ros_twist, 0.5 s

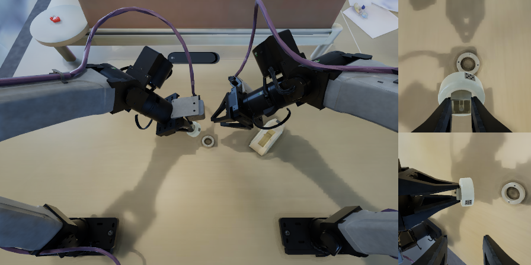R 264 -54 150, -2 69 -72, -2 -72 -69, 30. L 273 29 95, -2 -60 -80, -100 -2 4, 17. Camera 56 1 559, 39 0 -92, 0 -100 0

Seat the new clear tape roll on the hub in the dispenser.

right_twist: {linear: {x: 0.001, y: 0.006, z: -0.007}, angular: {x: 0.00, y: 0.00, z: 0.00}}
right_gripper: {position: 0.031}
left_twist: {linear: {x: -0.013, y: -0.011, z: 0.009}, angular: {x: -0.11, y: 0.00, z: 0.01}}
left_gripper: {position: 0.011}
